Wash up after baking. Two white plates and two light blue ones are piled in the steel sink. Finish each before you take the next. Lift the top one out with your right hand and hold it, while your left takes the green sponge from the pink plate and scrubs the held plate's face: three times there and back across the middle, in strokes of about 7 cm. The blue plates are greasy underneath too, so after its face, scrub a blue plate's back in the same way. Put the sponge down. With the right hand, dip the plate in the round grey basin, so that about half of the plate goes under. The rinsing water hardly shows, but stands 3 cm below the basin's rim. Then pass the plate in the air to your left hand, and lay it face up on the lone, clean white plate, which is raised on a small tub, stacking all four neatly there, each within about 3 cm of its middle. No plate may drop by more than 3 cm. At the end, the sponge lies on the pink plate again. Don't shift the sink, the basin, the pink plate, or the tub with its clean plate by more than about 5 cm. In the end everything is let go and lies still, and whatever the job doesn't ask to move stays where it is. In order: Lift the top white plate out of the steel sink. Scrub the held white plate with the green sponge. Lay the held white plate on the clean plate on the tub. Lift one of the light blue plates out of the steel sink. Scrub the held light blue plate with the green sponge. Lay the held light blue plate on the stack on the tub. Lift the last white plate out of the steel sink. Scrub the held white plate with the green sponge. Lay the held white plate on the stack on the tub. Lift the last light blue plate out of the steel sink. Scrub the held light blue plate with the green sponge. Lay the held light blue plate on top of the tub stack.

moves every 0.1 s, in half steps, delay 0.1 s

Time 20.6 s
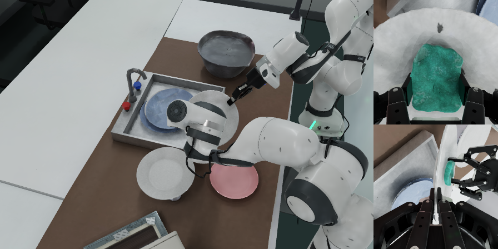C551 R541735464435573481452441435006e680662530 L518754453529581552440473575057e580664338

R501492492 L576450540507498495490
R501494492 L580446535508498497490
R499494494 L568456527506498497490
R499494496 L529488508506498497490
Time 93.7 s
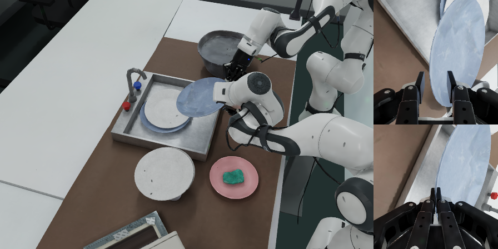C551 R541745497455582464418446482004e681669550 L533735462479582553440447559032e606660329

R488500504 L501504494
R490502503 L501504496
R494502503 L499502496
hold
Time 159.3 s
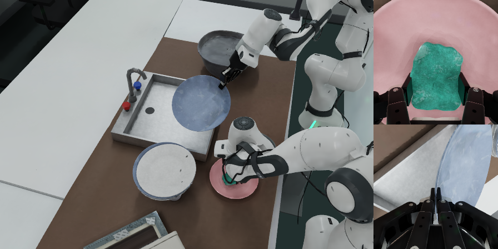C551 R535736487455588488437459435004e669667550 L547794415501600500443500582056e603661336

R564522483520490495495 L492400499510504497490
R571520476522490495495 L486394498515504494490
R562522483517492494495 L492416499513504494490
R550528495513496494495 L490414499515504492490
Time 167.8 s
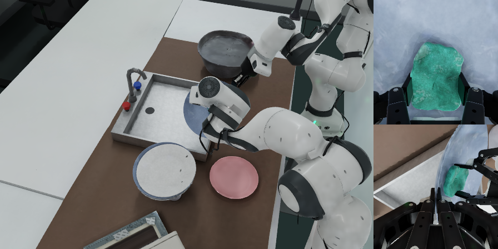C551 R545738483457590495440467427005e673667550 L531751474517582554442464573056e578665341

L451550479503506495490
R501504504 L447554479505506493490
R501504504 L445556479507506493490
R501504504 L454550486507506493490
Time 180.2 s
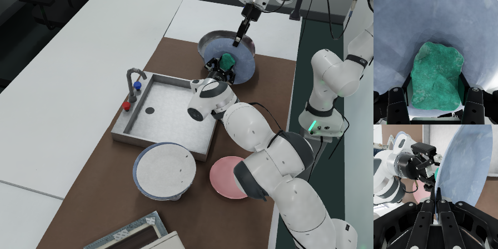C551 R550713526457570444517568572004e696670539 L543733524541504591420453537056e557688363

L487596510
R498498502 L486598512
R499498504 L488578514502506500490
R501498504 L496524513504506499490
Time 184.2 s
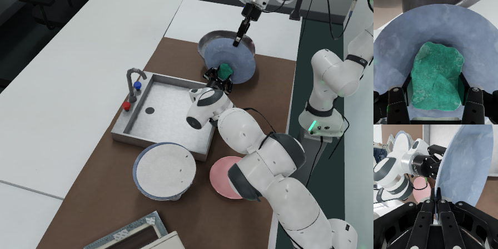C551 R550713526457571444516567572004e696670539 L542746524541505591420454538056e554693365

R496500503 L470514460499504504490
R496500503 L465492434495504507490
L477490437495506507490
L495502418485508510490
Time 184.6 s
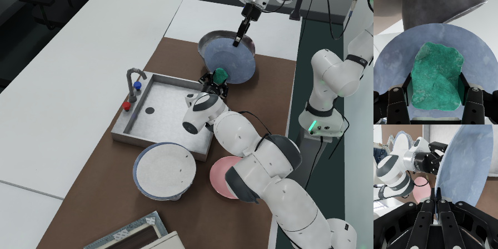C551 R550713526456571444516567572004e696670539 L536749521539506592419454537056e552693364

L511516406476510513490
L518524399470510514490
R500500500515474520495 L521532390464510517490
R500500500530450540495 L520536384460508518490
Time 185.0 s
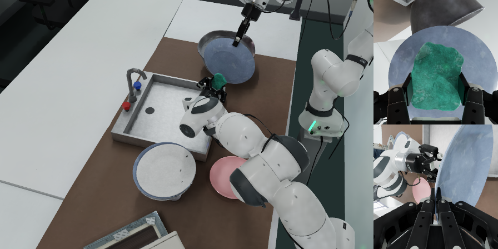C551 R550713526456571444515567573004e696671539 L535750510540515591423452542056e555686358

R500500500537440547495 L519536392460508518490
R504494497540430555495 L519538392460506518490
R508490497543424561495 L519538390458506518490
R510486497540428557495 L518536399462504515490
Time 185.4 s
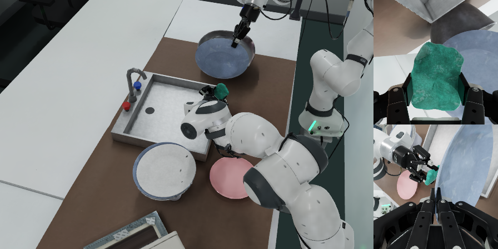C551 R548715526457572445478551583004e695672544 L537754497540533586429452551056e562677352

R512486496541426561495 L518536395460504516490
R512486496543422563495 L517536393460504518490
R512488496541426559495 L516534399462504515490
R511490494541424561495 L518534397462504517490
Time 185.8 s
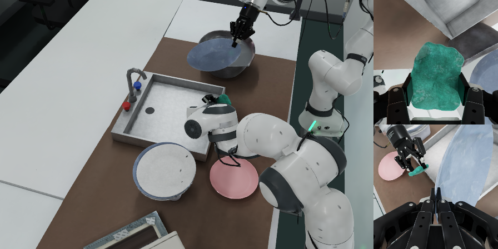C551 R548714527457572445436519575004e696676552 L538759484537550578433456560056e570671347

R511490494543422563495e511554565 L518536395460504518490
R511490494541428559495e511552561 L517534403464502517490
R511490494541424561495 L516536401462502517490
R512490496543422563495 L518538399460502518490
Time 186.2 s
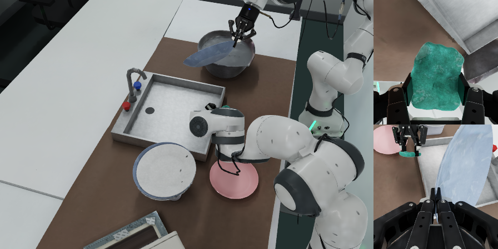C551 R548714527457572445412482545004e696682560 L540764472534565568438461568056e577666343

R512490496539426559495 L517534405464502517490
R512490496539424561495 L517534403464502517490
R512490496541420563495 L518536399462502519490
R514490496538426557495 L517534405464502517490
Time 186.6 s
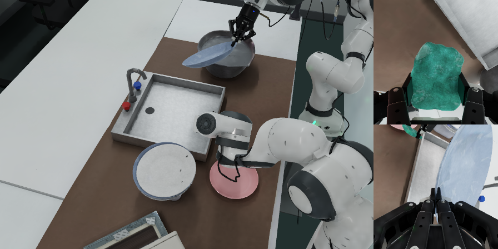C551 R548714527457572446414450502004e695688567 L541770460529578556442467575056e584663339

R523492517527458533495 L517536403462500519490
R534496542518490510495 L516538401462502519490
R538500555512508496495 L515534407464500519490
R542504569511520488495 L515536407464500519490
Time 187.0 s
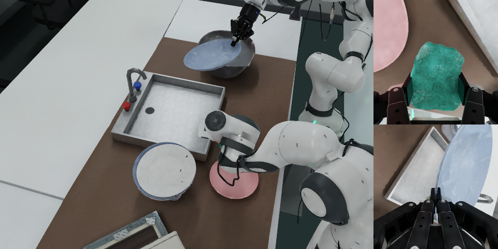C551 R549714528456572446425437478004e695694572 L543776447522588542446476581056e589662336

R545504577512528482495 L515536403463502521490
R542504571509530481495 L516534409466502519490
R538506573511532478495 L518536409464502519490
R537508576513534476495 L517536405463502521490
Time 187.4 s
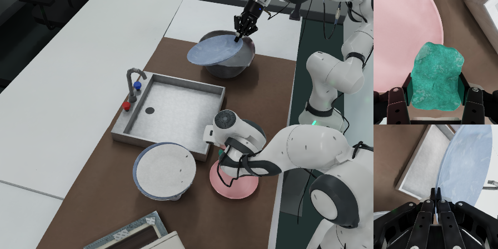C551 R553715537455575453420442484004e700693569 L544782435515595527449484585056e593661334

R532510572513532476495 L516532409465500521490
R531512578515536476495 L513538407467500521490
R532512584515538474495 L511544404465500521490
R529510577513534476495 L505538417470500518490
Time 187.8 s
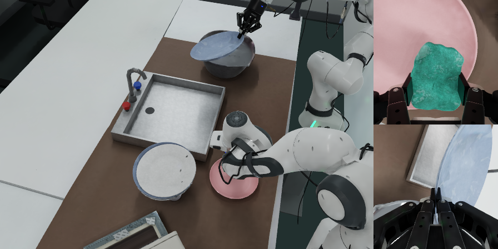C551 R557717545455580461414449494004e704691564 L547788424507599512451493587056e597660333

R532516582514536472495 L502546439478500513490
R535520590514540470495 L496552460485500510490
R538528598516546468495 L495540477491500507490
R538532602517548465495e488438427 L496530488495500505490
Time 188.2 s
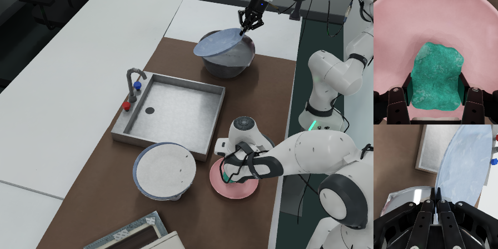C551 R561720555458586471410458506004e706687558 L548795416502600502452499587056e598660333

R540536595517548465495e482438430 L495518497
R536534588516544468495 L496512501
R531530576514538472495 L496510501
R524518555511526478495 L496510501
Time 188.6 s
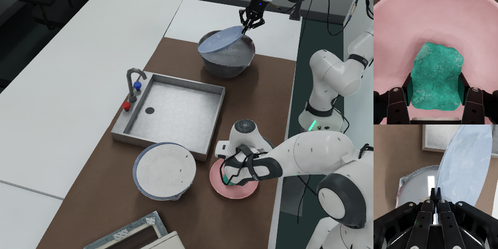C551 R565726567464592483408468523004e705682551 L548797415501600502452499587056e597660334

R523512547509522481495 L496510501496500501526
R522508543510522482495 L496508503498500500526
R524508545510520482495 L497504505498500498526
R524506543508520485495 L497500506500500498521
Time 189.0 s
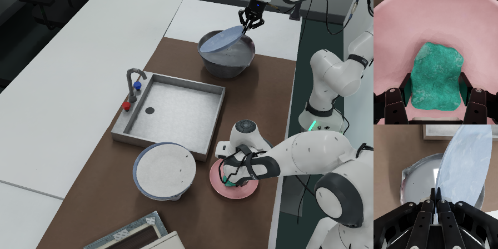C551 R566729571468594488409473530004e703679548 L548798414500600500452500587067e596661334

R524504539508518485495 L499496506500500498509
R522504539508518485495 L499496504
R521504537508516485495
R521504537508516485495
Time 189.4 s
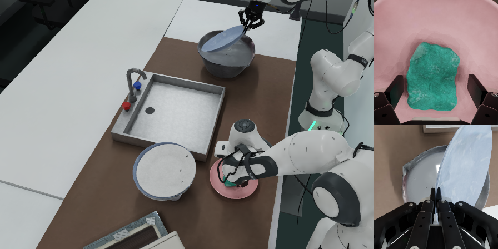C551 R567731574470595491410475535004e702677546 L547798415500600501451500587082e595661335

R519502534506514487495 L503498495
R518498530507512489495 L503498495
R518496526505510489495
R517494524505508491495
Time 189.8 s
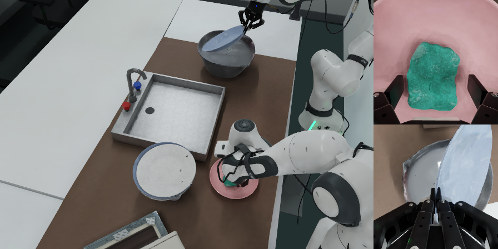C551 R568732575472596493410477537004e701676545 L547798415501600500451500587082e595661335

R515494522505508491495
R515494522505508491495
R513494518505506491495
R508496513503504494495
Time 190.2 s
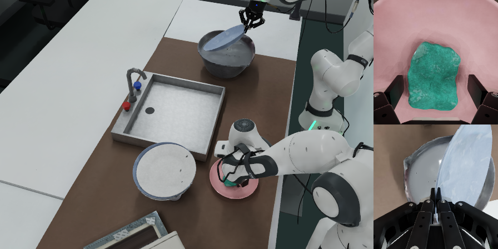C551 R569732577474596494410478539004e701676545 L548798415501600500451501587082e595661335

R503498506
hold
hold
hold
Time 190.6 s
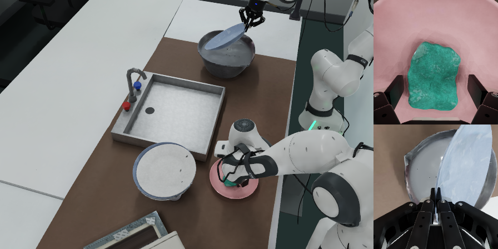C551 R570731579477597496411480540004e699674544 L548798415501600500451501587082e595661335

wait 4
R501500496
R501500496
R501500496
R504518499499504490495 L500468500
R506536501499506476495 L500438502
R503534504499506478495 L500440500
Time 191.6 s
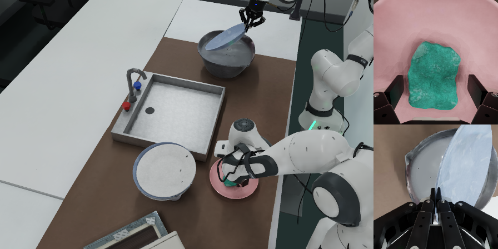C551 R571732579479598496410482541004e699674544 L548797415501600499451501587082e595661334

R493544511500508470495 L493424509507498505500
R486548518501512465495 L490418518511494509500
R484536514500510472495 L494436515511496507500
R482548513498508474495 L487436526515494508500
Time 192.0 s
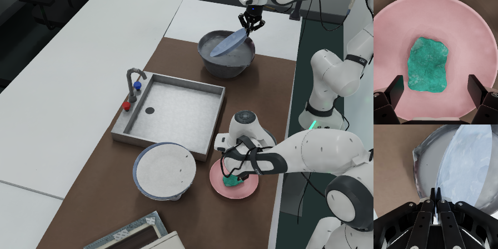C551 R573739580491600497410494544004e693670543 L546787418499600502450498586082e601660331

R481560511499508476495 L483434537519490509500
R487550506496506482495 L484450530517492508500
R486554504496506488495 L479444539519490509500
R484554500495504497495 L478438545524486511500
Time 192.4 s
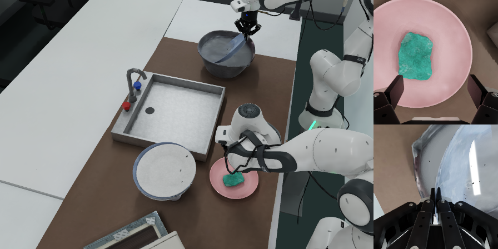C551 R573747581503600498411504546004e683666542 L545779423496600509447490584082e607660329

R482542499 L481450537521486507500
R483532496 L481442539523484509500
R485520492 L480436543525482509500
R485512492 L485448534521484507500
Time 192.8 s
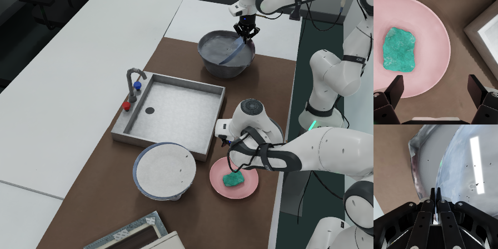C551 R573751582505600498412506547004e680665542 L542771429491598518444480581082e609660328

R483510492 L485440538521484507460
R483510492 L484432543525482507460
R487510494 L487444534521484505460
R492462489499500504495 L485436536523482507465
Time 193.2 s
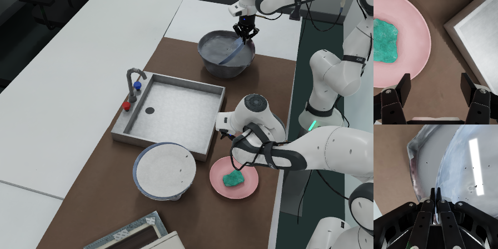C551 R571752582504600496412505547004e680665542 L540763435487596527441471575059e612660326

R496414484501500508495 L485428540525480507480
R501380462505500522495 L485416549529480506491
R512360438507502535495 L485410551531480506500
R515380419506496540495 L488416546529480506500
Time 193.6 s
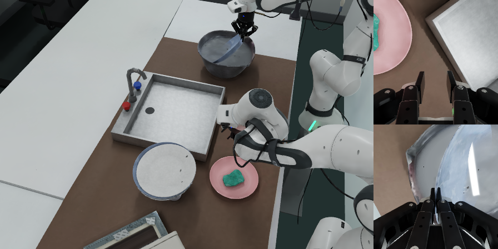C551 R568744579499600498412500547004e682666541 L538753442482592536437461567032e614660325

R520408410504492540495e637560497 L487424540527480504500
R520438408501486536495 L491434536525482505500
R505466408500482532495 L491438534525484503500
R493484408502478526495 L491440534523484503500
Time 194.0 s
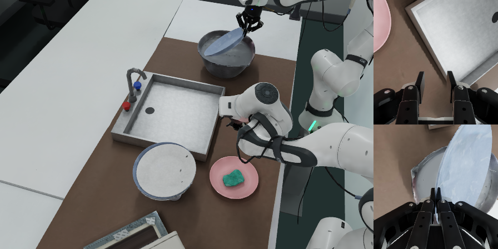C551 R567730566481598499411484542004e696671541 L536741448477586545434452558032e616661324

R485492405501476524495 L491440534523484503500
R490496429501482518495 L493454525518486501500
R486496427500478516495 L494472515512488500500
R483498424498476516495 L493486505508490501500
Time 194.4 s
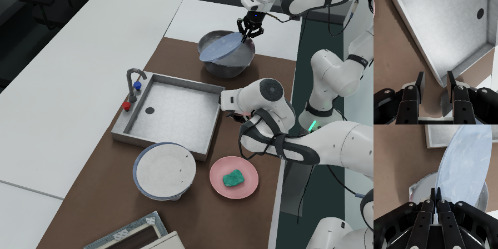C551 R563729554472596497409475533004e701675543 L536734453474582551432447551032e617661324

R476498413498470516495 L492492499506492501500
R486496429498474514495 L490494497506492501500
R486498427498472512495 L490496497506492501500
R484498426498470514495 L491498495504494501500
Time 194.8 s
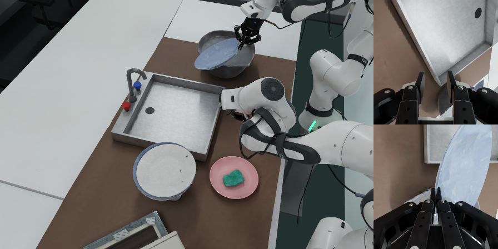C551 R558731543467594493408470524004e700676546 L536733454473581552432446549032e617661324

R476500414498464516495 L495502495
R485500433498472512495 L499504494
R484504430498470512495 L501504494
R480506430498468512495 L501502494
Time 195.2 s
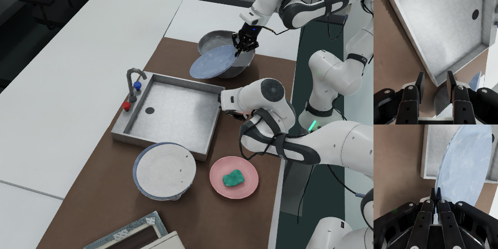C551 R554732532464592488407465512004e697676549 L535732454472580553431445547032e617661324

R473508419496464513495 L501502496
R479506438497472510495
R475508437497472508495
R471510433499470510495
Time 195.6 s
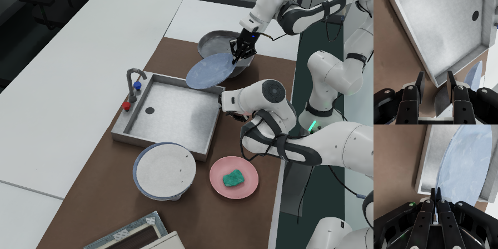C551 R550734521461590481408461500004e694676553 L535733453471580553431445547032e618661324

R463512424500466512495
R470510442501472508495
R469512438501472508495
R465512434501470508495
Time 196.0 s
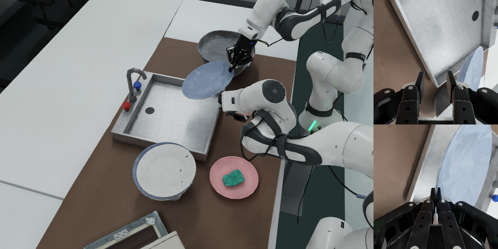C551 R546736511460588475410457489004e688675556 L535733453471580552431445547032e618661324

R460510429499468510495
R466508442499472508495
R469506450501476508495e455482494
R470500460501478508495e460484491
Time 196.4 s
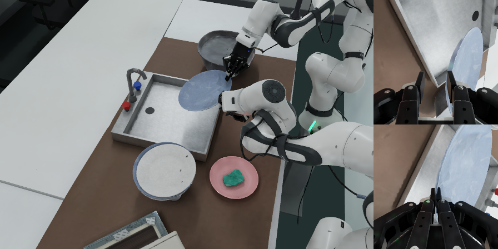C551 R542739500461587469414454478004e680673557 L535733453471580552431445547032e618661324

R471496466503480508495
R472496472503482508495
R474496475503484506495
R477494481501486506495
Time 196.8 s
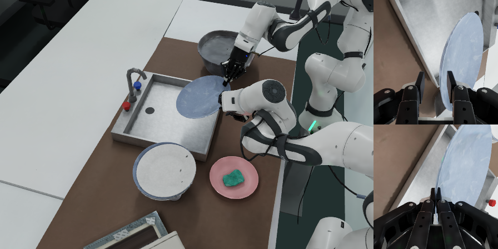C551 R539740495462586465417451472004e676671557 L535733453471580552431445547032e618661324

R479492483501488506495
R482492484501488506495
R484492484503488506495
R484492484503488506495
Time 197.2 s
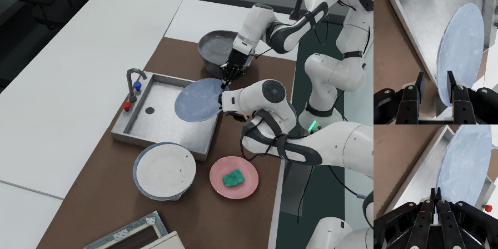C551 R538741492462585463419450469004e672671557 L535733453471580552431445547032e618661324

R484492490503490504495
R485490496503492504495
R486490500503494504495
R488490502503496504495
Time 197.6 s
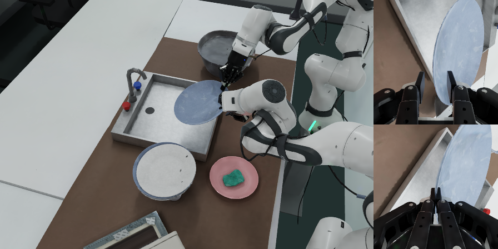C551 R537741490462585463420450466004e671670557 L535733453471580552431445547032e618661324

R490490501
R490490501
R492490501
R494492501
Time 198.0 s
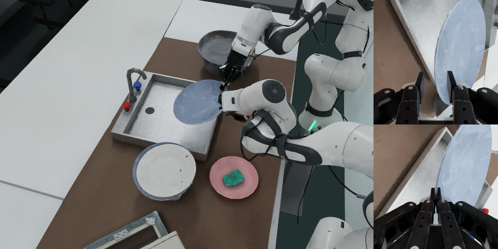C551 R536741490462585463421449466004e670670556 L535733453471580552431445547032e618661324

R498496498
hold
hold
hold
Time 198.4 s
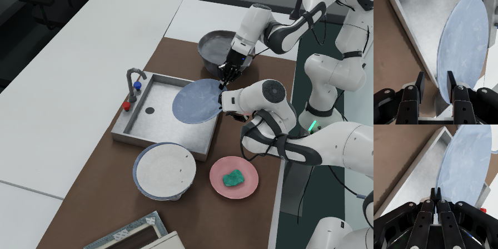C551 R535740490461584463422449465004e670670556 L535733453471580552431445547032e618661324

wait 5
L494518513
L487538524502500498500
L479556535
L471570540501498496500
L474556530
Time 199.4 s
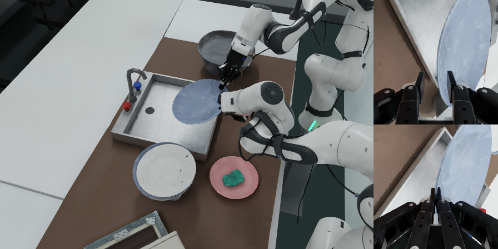C551 R535740490461584463422449464004e670670556 L535737456472580554431445546032e615661326

L478534519
L485512510
L491498505
L492496503
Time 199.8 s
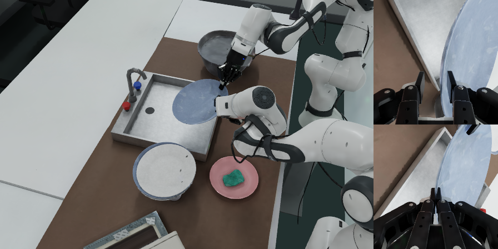C551 R535740490461584463422449464004e670670556 L533743459474580554429446546032e609660330

L492496501
L492500501498498502468
L494502499498498502468
L498502500498500500468
